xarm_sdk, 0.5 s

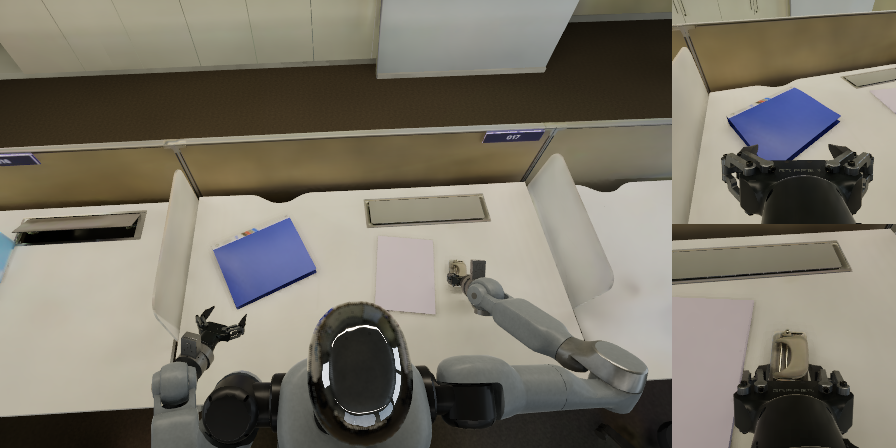R 453 -429 38, 56 -8 -82, -11 -99 1, 57. L 308 333 199, 80 -23 -55, -28 -96 -1, 102. Camera -108 33 1344, 52 -2 -85, -5 -100 0
right.set_servo_cartesian([453.1, -429.3, 38.2, 179.1, -34.7, -6.0])
right.set_gripper_position(473)
left.set_servo_cartesian([307.9, 333.0, 198.7, -179.4, -56.8, -17.1])
left.set_gripper_position(850)

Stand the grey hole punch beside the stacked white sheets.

right.set_servo_cartesian([457.3, -394.3, 9.2, 180.0, -34.9, -8.3])
right.set_gripper_position(579)
